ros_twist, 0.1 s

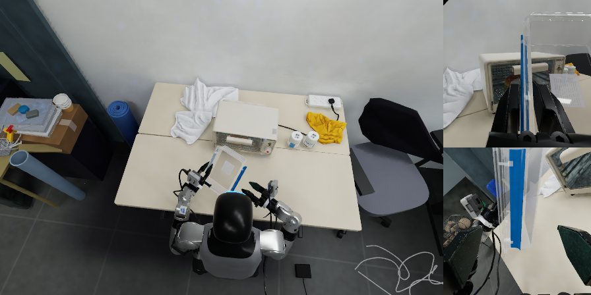R 219 -57 164, 53 85 0, 64 -40 -66, 80. L 300 110 173, 84 -50 21, -52 -86 0, 12. Camera -127 34 1131, 47 3 -88, 9 -100 2

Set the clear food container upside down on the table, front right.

right_twist: {linear: {x: 0.000, y: 0.000, z: 0.000}, angular: {x: 0.00, y: 0.00, z: 0.00}}
right_gripper: {position: 0.081}
left_twist: {linear: {x: -0.002, y: -0.005, z: -0.003}, angular: {x: 0.00, y: 0.00, z: 0.00}}
left_gripper: {position: 0.000}
